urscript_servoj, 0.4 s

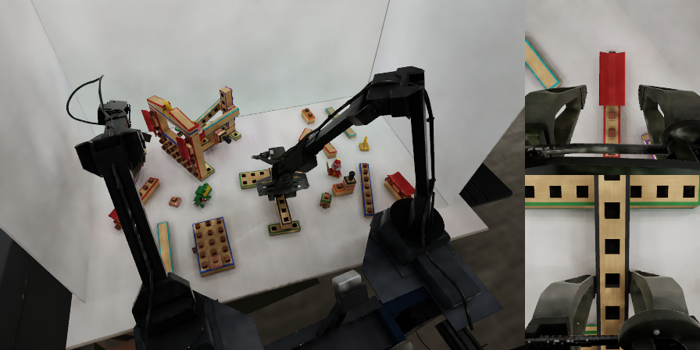R joints 43 22 35 -31 28 83, 291 -72 46, 27 -7 -96, -22 -97 1, 31. L joints 0 41 -20 19 89 41, 453 366 147, -33 33 -89, 70 72 1, 56. Camera -220 190 828, 60 -24 -76, -38 -92 -1
servoj([0.7578, 0.3849, 0.6099, -0.5448, 0.4857, 1.4556]) # right
rq_move(138) # right
servoj([0.0076, 0.7102, -0.3532, 0.3282, 1.5587, 0.7070]) # left
rq_move(46) # left

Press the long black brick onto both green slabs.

servoj([0.7652, 0.3883, 0.6139, -0.5878, 0.4674, 1.4972]) # right
rq_move(255) # right
rq_move(45) # left
